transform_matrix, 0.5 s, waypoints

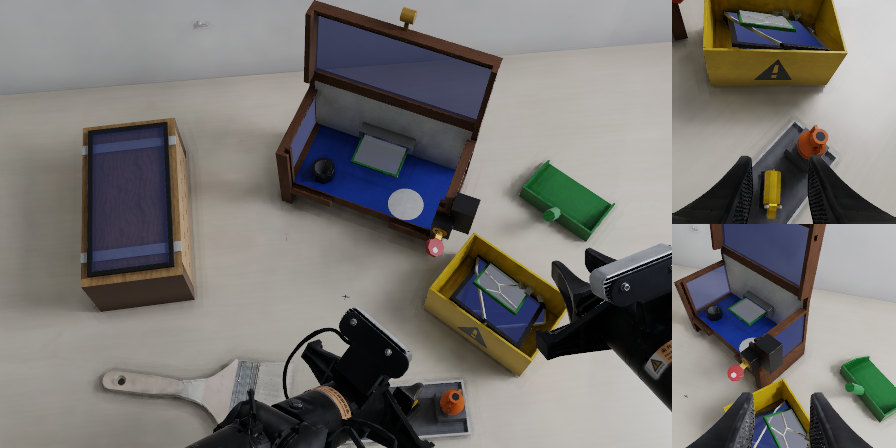R 261 -236 274, 85 22 -48, 24 -97 -1, 30. L 207 -64 137, 34 -63 -70, -78 -60 15, 31. Camera 4 33 950, 44 -6 -89, -13 -99 0
right matrix: 0.463 0.243 0.852 0.261 0.108 -0.970 0.219 -0.236 0.880 -0.010 -0.476 0.274; gripper: 0.030
left matrix: 0.516 -0.784 0.344 0.207 -0.495 -0.601 -0.627 -0.064 0.699 0.153 -0.699 0.137; gripper: 0.031

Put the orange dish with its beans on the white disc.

right matrix: 0.463 0.242 0.852 0.261 0.107 -0.970 0.218 -0.236 0.880 -0.010 -0.475 0.274; gripper: 0.031
left matrix: 0.511 -0.760 0.401 0.186 -0.548 -0.647 -0.530 -0.024 0.663 0.051 -0.747 0.082; gripper: 0.014
